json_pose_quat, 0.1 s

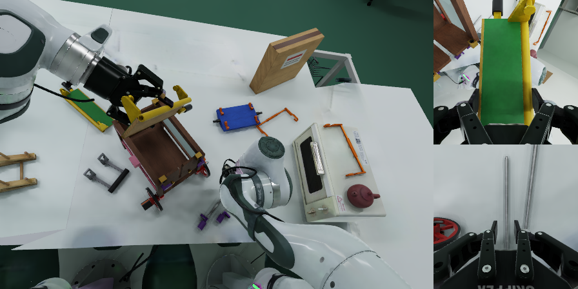R 370 -209 67, -1 3 -100, -62 -78 -2, 31. L 440 50 411, -22 -83 -52, 32 -57 76, 73. Camera 150 11 868, 43 -18 -89, -2 -98 19
{"right": {"position": [0.370, -0.209, 0.067], "rotation": [0.014, -0.944, 0.331, 0.010], "gripper": 0.031}, "left": {"position": [0.440, 0.050, 0.411], "rotation": [0.457, 0.867, 0.092, -0.176], "gripper": 0.073}}

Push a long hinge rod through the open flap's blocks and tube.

{"right": {"position": [0.368, -0.210, 0.038], "rotation": [0.013, -0.943, 0.332, 0.014]}, "left": {"gripper": 0.033}}
